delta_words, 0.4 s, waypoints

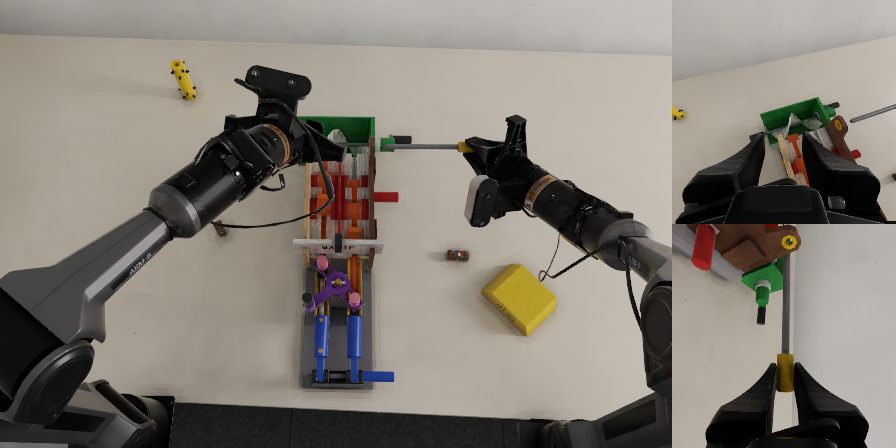R 206 702 410, -49 43 76, 0 -87 50, 16. L -54 632 405, 23 72 66, 95 -2 -31, 37. Camera 840, -1 93 38, 100 1 0

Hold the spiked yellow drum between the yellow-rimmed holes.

R right 0 tipaway 0 close 16 L left 23 down 24 away 52 tipaway 2 cw 2 tipright 1 open 1
